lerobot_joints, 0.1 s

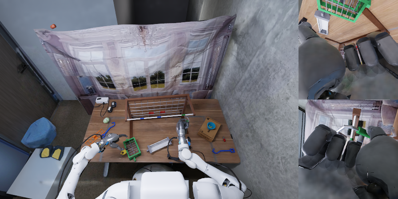R joints -59 -59 -34 -139 -138 -11 56, 518 -248 313, 62 -78 -10, -71 -51 -48, 12, tips -45 -156 227, -46 -176 230, -17 -147 130, 6 -146 128, 25 -145 122. L joints 101 66 -30 -105 1 -35 -21, 378 280 208, -7 -41 -91, 99 -15 0, 94, tips -92 114 217, -97 227 213, -37 148 124, -17 150 124, 3 154 118. Camera -89 39 1346, 63 2 -77, 0 -100 -3
{"right_j1.pos": -59.1, "right_j2.pos": -59.2, "right_j3.pos": -34.0, "right_j4.pos": -139.1, "right_j5.pos": -138.0, "right_j6.pos": -10.8, "right_j7.pos": 55.9, "right_grip.pos": 13, "right_thumb_x.pos": -44.8, "right_thumb_y.pos": -156.2, "right_thumb_z.pos": 227.5, "right_index_x.pos": -45.7, "right_index_y.pos": -176.1, "right_index_z.pos": 229.6, "right_middle_x.pos": -17.1, "right_middle_y.pos": -147.4, "right_middle_z.pos": 129.8, "right_ring_x.pos": 6.1, "right_ring_y.pos": -146.4, "right_ring_z.pos": 127.9, "right_little_x.pos": 24.9, "right_little_y.pos": -144.7, "right_little_z.pos": 121.9, "left_j1.pos": 100.8, "left_j2.pos": 65.8, "left_j3.pos": -29.7, "left_j4.pos": -105.1, "left_j5.pos": 1.0, "left_j6.pos": -35.1, "left_j7.pos": -21.1, "left_grip.pos": 100, "left_thumb_x.pos": -92.2, "left_thumb_y.pos": 114.1, "left_thumb_z.pos": 216.8, "left_index_x.pos": -96.5, "left_index_y.pos": 227.3, "left_index_z.pos": 213.2, "left_middle_x.pos": -36.6, "left_middle_y.pos": 148.3, "left_middle_z.pos": 124.4, "left_ring_x.pos": -17.1, "left_ring_y.pos": 150.4, "left_ring_z.pos": 123.6, "left_little_x.pos": 2.9, "left_little_y.pos": 154.2, "left_little_z.pos": 117.8}

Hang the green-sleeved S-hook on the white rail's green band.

{"right_j1.pos": -57.7, "right_j2.pos": -57.9, "right_j3.pos": -34.6, "right_j4.pos": -138.4, "right_j5.pos": -138.1, "right_j6.pos": -10.0, "right_j7.pos": 55.6, "right_grip.pos": 0, "right_thumb_x.pos": -44.8, "right_thumb_y.pos": -156.1, "right_thumb_z.pos": 227.5, "right_index_x.pos": -45.7, "right_index_y.pos": -176.1, "right_index_z.pos": 229.6, "right_middle_x.pos": -17.1, "right_middle_y.pos": -147.4, "right_middle_z.pos": 129.8, "right_ring_x.pos": 6.1, "right_ring_y.pos": -146.4, "right_ring_z.pos": 128.0, "right_little_x.pos": 24.9, "right_little_y.pos": -144.7, "right_little_z.pos": 121.9, "left_j1.pos": 100.8, "left_j2.pos": 65.8, "left_j3.pos": -29.7, "left_j4.pos": -105.1, "left_j5.pos": 1.0, "left_j6.pos": -35.1, "left_j7.pos": -21.1, "left_grip.pos": 100, "left_thumb_x.pos": -92.2, "left_thumb_y.pos": 114.1, "left_thumb_z.pos": 216.8, "left_index_x.pos": -96.5, "left_index_y.pos": 227.3, "left_index_z.pos": 213.2, "left_middle_x.pos": -36.6, "left_middle_y.pos": 148.3, "left_middle_z.pos": 124.4, "left_ring_x.pos": -17.1, "left_ring_y.pos": 150.4, "left_ring_z.pos": 123.5, "left_little_x.pos": 2.9, "left_little_y.pos": 154.2, "left_little_z.pos": 117.8}
